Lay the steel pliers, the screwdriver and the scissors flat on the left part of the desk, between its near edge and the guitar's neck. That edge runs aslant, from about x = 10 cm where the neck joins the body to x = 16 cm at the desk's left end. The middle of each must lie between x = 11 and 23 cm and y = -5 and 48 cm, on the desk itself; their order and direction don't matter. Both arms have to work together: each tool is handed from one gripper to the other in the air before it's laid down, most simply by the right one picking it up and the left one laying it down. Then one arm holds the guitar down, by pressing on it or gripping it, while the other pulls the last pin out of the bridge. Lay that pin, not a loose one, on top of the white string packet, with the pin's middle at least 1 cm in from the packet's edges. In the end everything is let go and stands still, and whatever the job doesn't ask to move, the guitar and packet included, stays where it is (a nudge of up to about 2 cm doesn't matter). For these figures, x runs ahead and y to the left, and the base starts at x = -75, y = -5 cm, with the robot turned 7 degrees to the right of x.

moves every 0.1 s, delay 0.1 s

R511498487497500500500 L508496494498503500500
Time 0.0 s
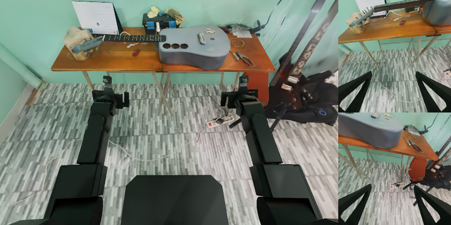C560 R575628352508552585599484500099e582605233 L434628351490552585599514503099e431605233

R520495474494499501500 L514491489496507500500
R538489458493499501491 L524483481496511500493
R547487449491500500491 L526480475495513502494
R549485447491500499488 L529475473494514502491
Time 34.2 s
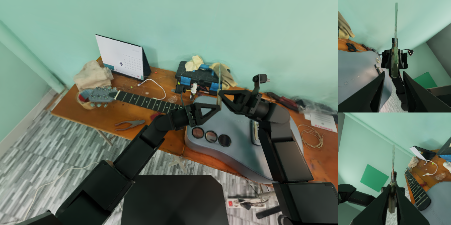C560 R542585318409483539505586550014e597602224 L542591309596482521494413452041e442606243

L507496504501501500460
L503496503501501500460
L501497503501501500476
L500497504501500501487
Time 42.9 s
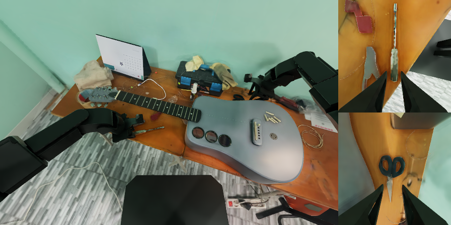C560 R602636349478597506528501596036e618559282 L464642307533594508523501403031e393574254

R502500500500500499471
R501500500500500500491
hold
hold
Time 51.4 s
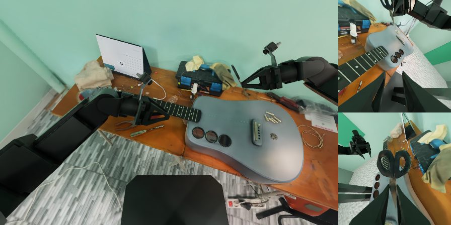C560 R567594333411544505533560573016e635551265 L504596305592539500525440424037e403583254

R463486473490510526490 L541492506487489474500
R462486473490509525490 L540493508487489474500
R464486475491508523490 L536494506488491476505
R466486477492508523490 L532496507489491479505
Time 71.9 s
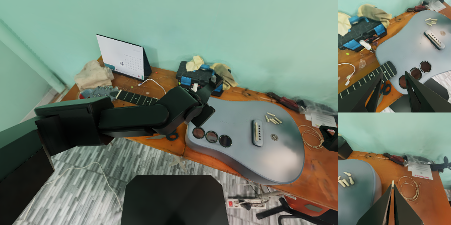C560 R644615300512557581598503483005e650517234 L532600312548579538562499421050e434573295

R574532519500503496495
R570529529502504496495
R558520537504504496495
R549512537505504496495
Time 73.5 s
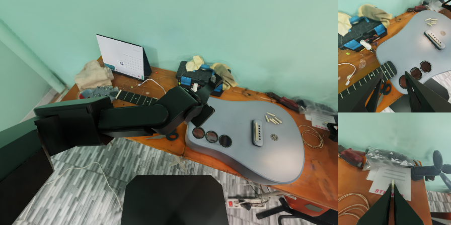C560 R681638314516558580598499480005e644549240 L532600312548579538562500421050e434573295

R500496504
R500498502
hold
hold
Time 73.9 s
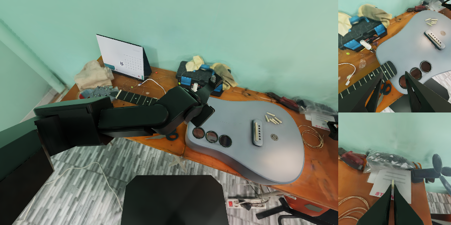C560 R681637315517557580598499480005e645548240 L532600312548579538562500421050e434573295

R500500501500500500514
R500500500500500500509
R499483496500500500507
R498467491
R491456478500498501523
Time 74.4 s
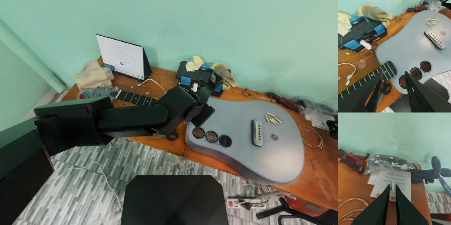C560 R681634316517557581598500479013e646545239 L531600312548579538562500421050e434573295

R490457468498498500523
R480472469497497501527
R478481475497497502516
R484496482497498503508
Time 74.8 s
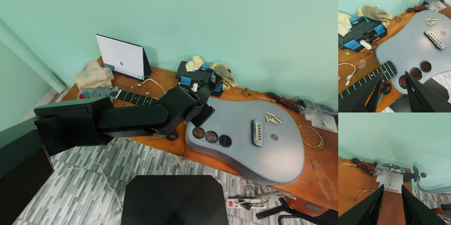C560 R680616308518555582598498479044e650525233 L531600312548579538562500421050e434573295

R490505487496499502500
R498508489497500501500
R498509489497500501500
R500509489496500500500
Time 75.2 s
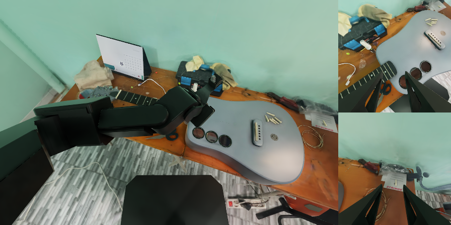C560 R676614308516555582598500481048e651521233 L531600312548579538562500421050e434573295

R501509489496500500500
R500506492
R500503496
R500501498
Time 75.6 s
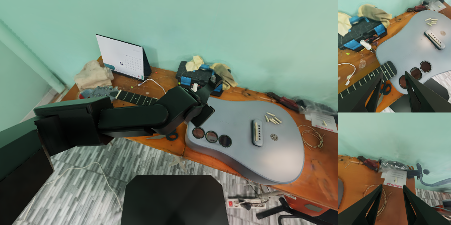C560 R676616305516557581598500481048e651521233 L531600312548579538562500421050e434573295

hold
hold
hold
hold
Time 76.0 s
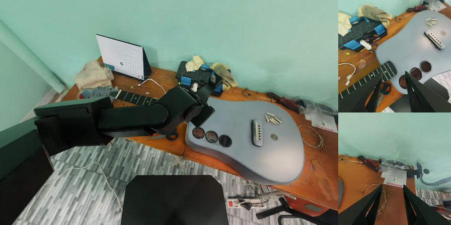C560 R676616305516557581598500481048e651521233 L531600312548579538562500421050e434573295

hold
hold
hold
hold
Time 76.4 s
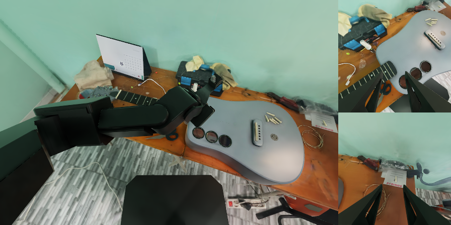C560 R676616305516557581598500481048e651521233 L531600312548579538562500421050e434573295

hold
hold
hold
hold
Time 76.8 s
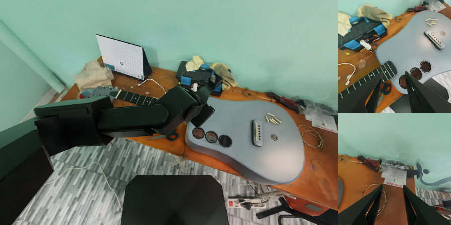C560 R676616305516557581598500481048e651521233 L531600312548579538562500421050e434573295

done
